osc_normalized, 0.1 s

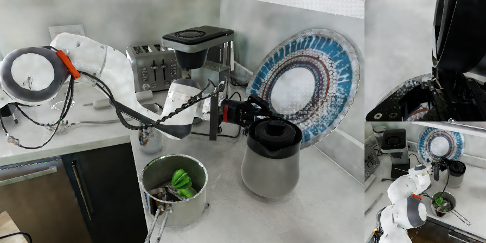R 744 -374 180, 15 -99 6, -5 -7 -100, 26. Camera 131 -556 550, 63 56 -53, 65 -76 -2

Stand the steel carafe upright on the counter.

[0.000, 0.000, -0.031, 0.000, 0.000, 0.000, 1.00]
